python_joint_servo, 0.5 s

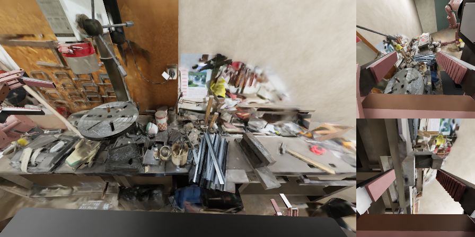R joints -117 79 52 -38 -131 90 87, 282 -520 37, 100 4 0, 0 0 100, 80. L joints -137 -52 31 -126 -128 120 5, 330 345 589, 30 -90 -32, -91 -17 -37, 80. Torso joints 276. Base. Head 0 41. Camera 60 -3 763, 75 1 -66, 2 -100 1
right.servo_j([-2.045, 1.370, 0.910, -0.658, -2.284, 1.578, 1.518])
right.gripper.move(0.080)
left.servo_j([-2.383, -0.903, 0.534, -2.206, -2.236, 2.088, 0.092])
left.gripper.move(0.080)
torso.move(0.276)
base.move(0.000, 0.000, 0.000)
head.move(-0.001, 0.716)

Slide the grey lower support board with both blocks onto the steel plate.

finish()
